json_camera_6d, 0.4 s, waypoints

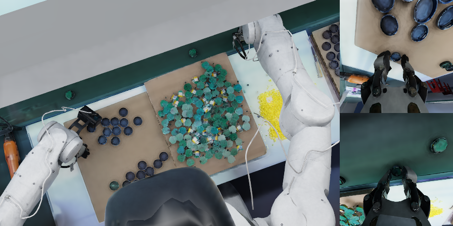R 253 -266 1375, -4 -12 99, 99 -16 2, 28. L -292 114 1300, 0 15 99, 81 57 -9, 28. Camera 1296, 0 -15 -99
{"right": {"position": [0.253, -0.266, 1.375], "rotation": [-0.157, -0.979, -0.126, 0.987, -0.161, 0.021], "gripper": 0.028}, "left": {"position": [-0.292, 0.114, 1.300], "rotation": [0.580, -0.806, 0.121, 0.815, 0.573, -0.087], "gripper": 0.028}}

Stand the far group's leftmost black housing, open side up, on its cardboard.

{"right": {"position": [0.253, -0.266, 1.377], "rotation": [-0.158, -0.979, -0.126, 0.987, -0.162, 0.020], "gripper": 0.021}, "left": {"position": [-0.292, 0.113, 1.300], "rotation": [0.580, -0.806, 0.121, 0.815, 0.573, -0.086], "gripper": 0.022}}
